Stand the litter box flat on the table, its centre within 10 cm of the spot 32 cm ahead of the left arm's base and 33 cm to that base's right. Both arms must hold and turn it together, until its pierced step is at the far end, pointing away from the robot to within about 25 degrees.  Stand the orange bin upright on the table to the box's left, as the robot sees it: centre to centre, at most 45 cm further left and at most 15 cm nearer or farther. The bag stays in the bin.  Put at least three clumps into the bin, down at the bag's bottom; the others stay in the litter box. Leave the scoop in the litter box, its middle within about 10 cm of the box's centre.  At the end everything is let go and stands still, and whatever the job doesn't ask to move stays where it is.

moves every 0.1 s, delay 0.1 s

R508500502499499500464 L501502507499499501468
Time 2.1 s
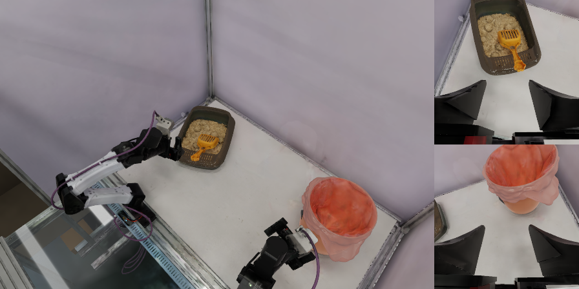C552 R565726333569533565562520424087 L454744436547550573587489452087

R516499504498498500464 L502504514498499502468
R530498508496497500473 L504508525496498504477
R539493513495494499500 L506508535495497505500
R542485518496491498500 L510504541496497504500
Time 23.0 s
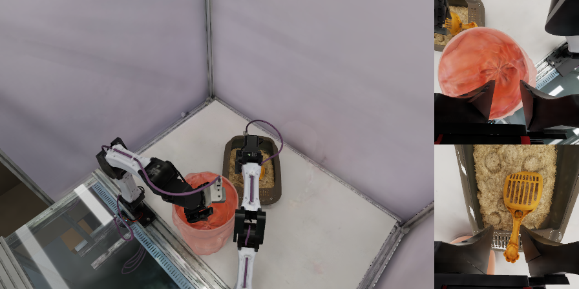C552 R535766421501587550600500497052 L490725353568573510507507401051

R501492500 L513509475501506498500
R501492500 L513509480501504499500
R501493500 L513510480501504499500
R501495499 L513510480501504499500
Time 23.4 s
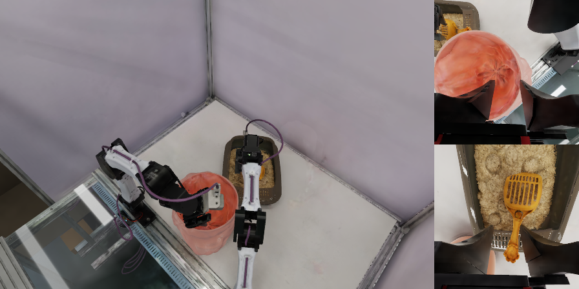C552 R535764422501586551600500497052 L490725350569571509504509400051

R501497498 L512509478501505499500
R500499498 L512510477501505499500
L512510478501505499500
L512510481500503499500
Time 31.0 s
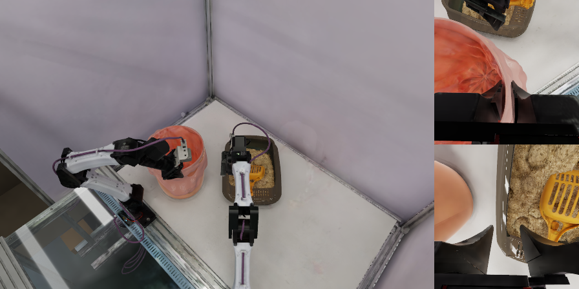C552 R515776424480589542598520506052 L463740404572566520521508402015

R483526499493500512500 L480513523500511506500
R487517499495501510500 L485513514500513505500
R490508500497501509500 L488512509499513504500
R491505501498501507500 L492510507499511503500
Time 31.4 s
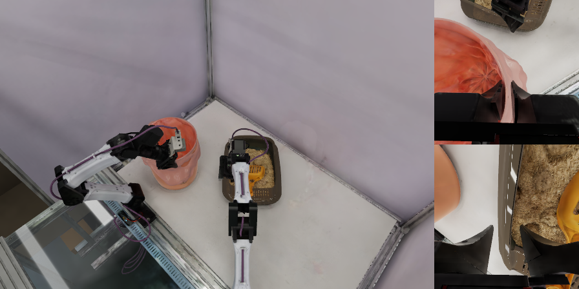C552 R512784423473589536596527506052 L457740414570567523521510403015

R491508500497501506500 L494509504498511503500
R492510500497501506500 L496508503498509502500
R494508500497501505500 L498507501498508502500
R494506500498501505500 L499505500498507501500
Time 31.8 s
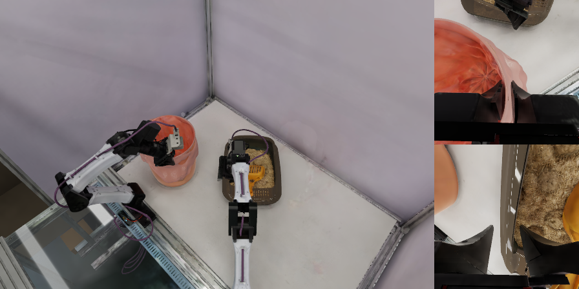C552 R511786423470589535595530506052 L454742418569569520518511402015

R495504500498501504500 L499504501498507501500
R495504501498501504500 L499503503498506500500
R495506500498501504500 L499503505499506500500
R495505500498501504500 L500501502499506500500
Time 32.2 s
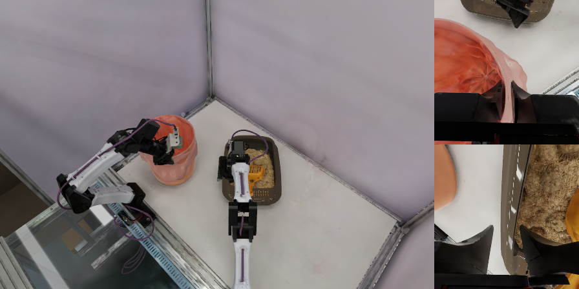C552 R510787423469589535595531506052 L453743419569570519517510402015

R495503500498501504495 L501500499499506499528
R496503500499501504495 L502499497499506499528
R496503500498502504495 L503499497499505499523
R496503500498502503490 L503499495498505499500
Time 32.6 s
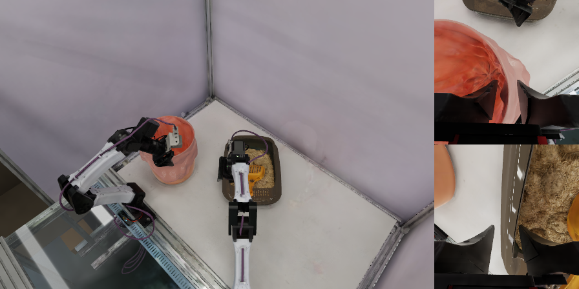C552 R510787423468588535595532506048 L453743420568570519516511402042

R497503499498502503495 L503499495498505499500
R497503499498501503490 L503499495498504499500
R498501499499501502490 L502498497498503499500
R499500499499500501495 L501499498
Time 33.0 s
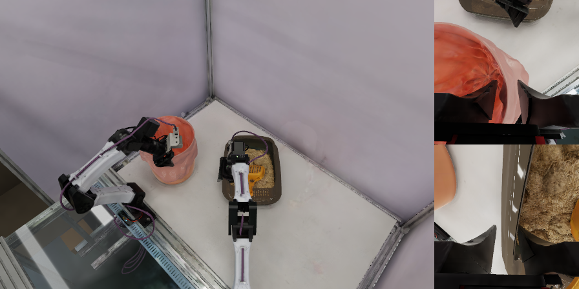C552 R509788423467588534594534504038 L453743420569570516513510401042

R500498500500500500490 L501499499
R501498500500500500490
R501498500500500500495
R500498500500500500490
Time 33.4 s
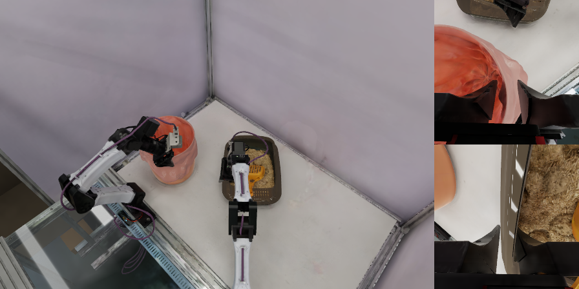C552 R509788423467588534594534503024 L454743419570570515512509401042

R499498500500499500490
R499499500500500500495
R499499500500500500490
R499499500500500500495
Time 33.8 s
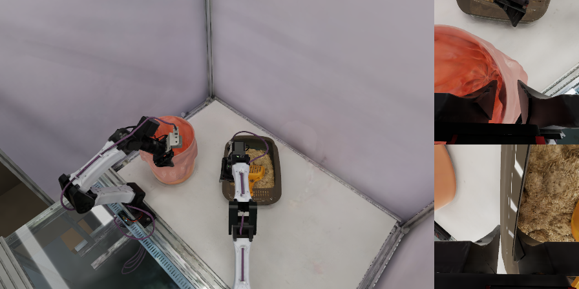C552 R509788423467588534594534503023 L454743419570570515512509401042

R499499500500500500495
R499499500500500500495
R500499500500500500505
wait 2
R496499495 L499494500
R493498489501499500500 L499488501
R486499477500498500500 L499473501
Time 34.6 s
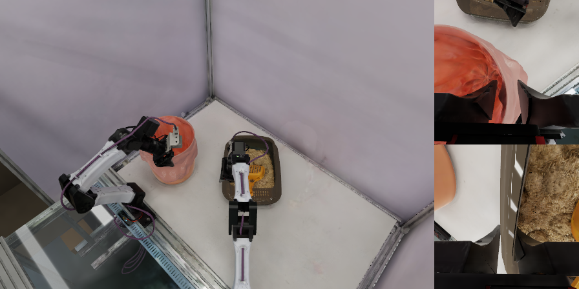C552 R509788423467588534594534503023 L454742420570570515512509401042

R480499465500497500500 L499462500
R479499466499497500500 L499468499
R473499459497496501500 L499475498501503503500
R468499454496496501500 L499483497501505506500
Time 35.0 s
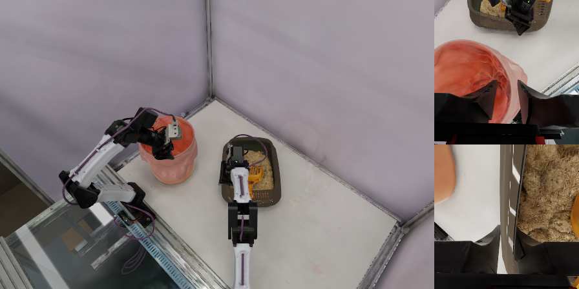C552 R508788419467587538594533506023 L455731421572568517512511401042

R470500455495496501500 L499487497501506507500
R466499450495496501500 L503491500504510508500
R465499449495496501500 L503499501506513510500
R471499452495497501500 L503502500507512510500
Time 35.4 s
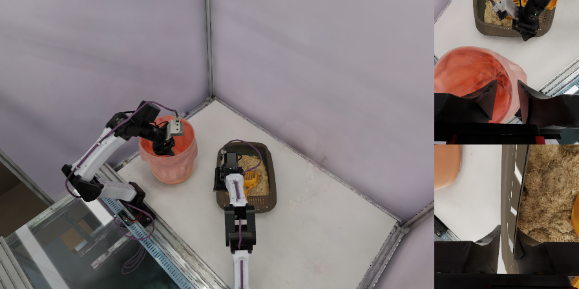C552 R501788410466587537594533509023 L456726421569571513506512401042

R470499450495497501500 L504501502508514510500
R470499450495497501500 L505501503509516511500
R474499454496497501500 L503500504509514509500
R473499451496497501500 L504499503509516509500
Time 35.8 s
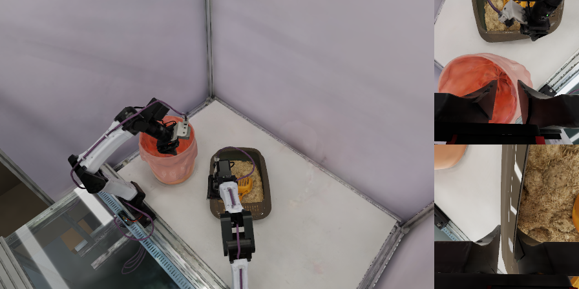C552 R494788400465587535594533512023 L460726422563577508491517402042

R472499449496497500500 L504501503509517510500
R476499453496497500500 L503500503508516509500
R474499451496497500500 L504501503508517509500
R475499451496498500500 L503502502507517509500
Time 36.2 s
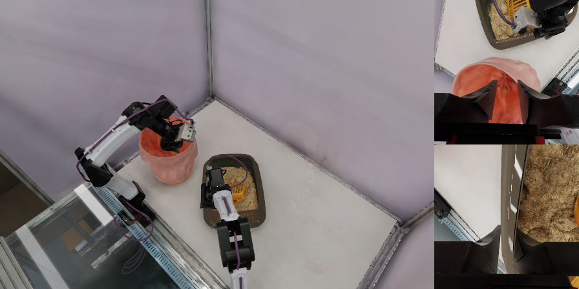C552 R486788389463587532593534515023 L463726424558582503474522406042

R478499454497498500500 L502500501507516508500
R480499457497498500500 L501500500505512506500
R483498463 L497502500504509505500
R487498468 L496501499503507504500
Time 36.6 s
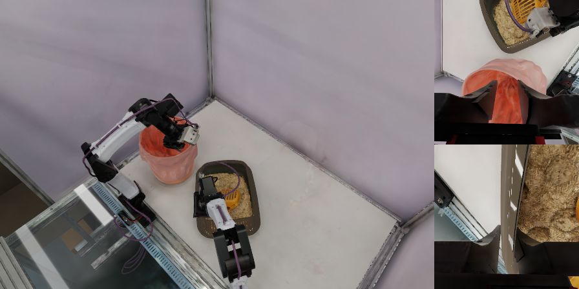C552 R480788380462587531593534517023 L465725425554584501462525411042

R489499471 L496500499503506503500
R491498473499500500500 L497500499502504503500
R493498476 L497501498502504503500
R494498478 L497501498501503503500
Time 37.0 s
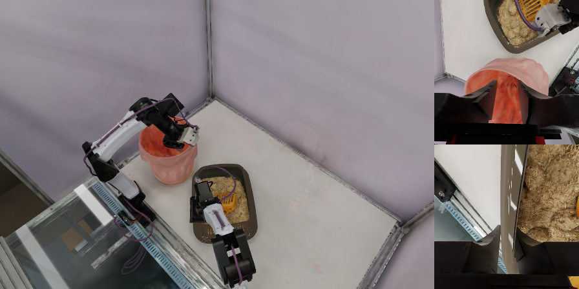C552 R477788375462587530592534517023 L465725426553585500459526413042

R494498479499499500500 L497501498501502502500
R494498479 L497501499
R494498479 L497501499
R495498481 L498501499
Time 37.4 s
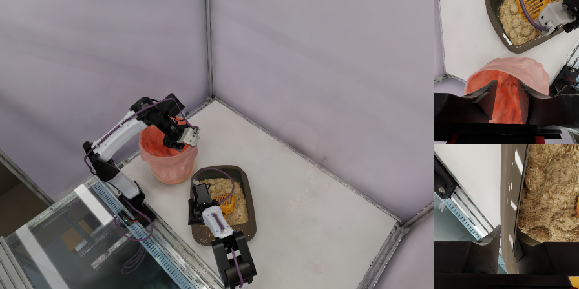C552 R476788373462587530592534518023 L465725426551586500457526413042

R496498483
R498498485499500500527
R499498486499500500527
R499498487499499500522
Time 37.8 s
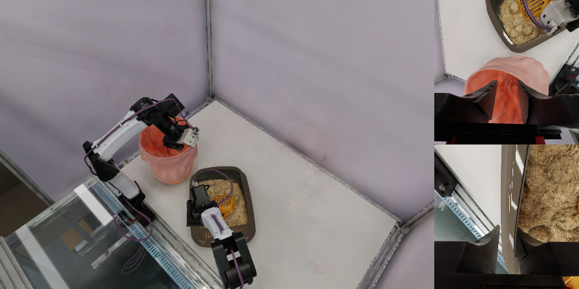C552 R474788371462588529592535518037 L464725425551586500456526414042

R501498490
R502498492
R502501493
R502504494
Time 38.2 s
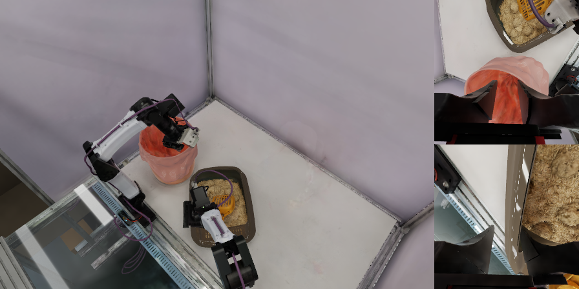C552 R474786369460587530592535518049 L464725425551586500456526414042

R502506495
R502506495
R502506495
R502505495
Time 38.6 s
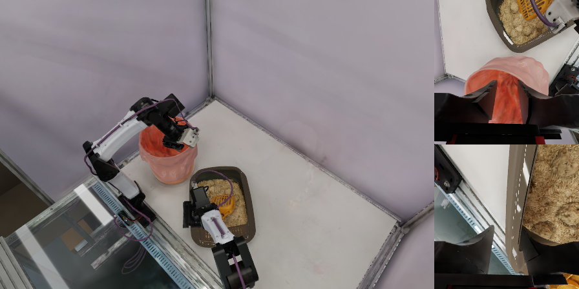C552 R474786369460586531592535519049 L464725425551586500456526414042

R502505495
R502505496
R502504496
R502504497
R502504497
R502504497
R502504497
R502504497
R501503497
R501503497
R501502498
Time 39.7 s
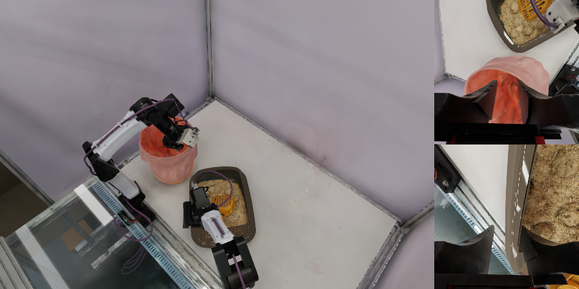C552 R474786369461587530592535519049 L464725425551586500456526414042

R501502499
hold
hold
hold
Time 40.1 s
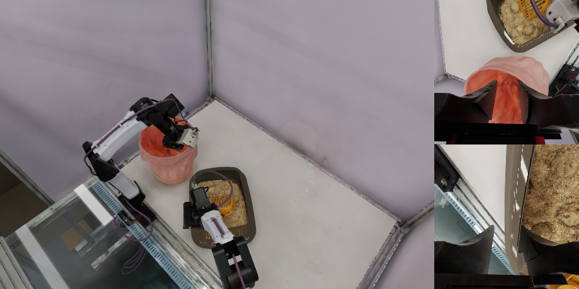C552 R474786368461587529592535518049 L464725425551586500456526414042

hold
R501494501501500498500
R503487501501501496500
R507472502501501492500
R510457504502500490500
R509452509505500491500
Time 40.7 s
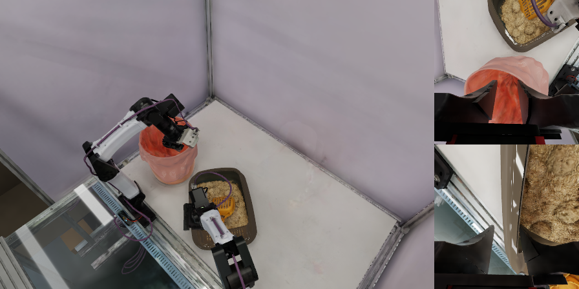C552 R476785365467592524594529516049 L464725425551586500456526414042

R514447513507500491500
R518444518509500491500
R520440521510500491500
R529444525510500491509 L501501499500502501515
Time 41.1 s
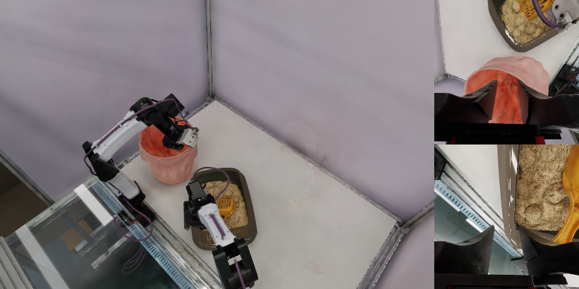C552 R480774363477595519597520516049 L464725425551586500456526414042

R537452526509500491509 L501503498501503502515
R546460527508501490507 L502505497501504502511
R550470528507501489500 L503509494501507504500
R550478528506500489500 L503513494502509506500
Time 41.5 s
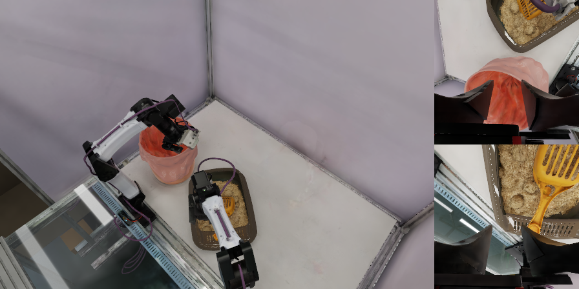C552 R489766365485597517598513515057 L465726424550587499454525415057

R550483528506499489500 L505514493503512507500
R539484528508499491500 L504513496503509506500
R540483529509499491500 L504514496503510507500
R542483531509498490500 L504517496503511508500
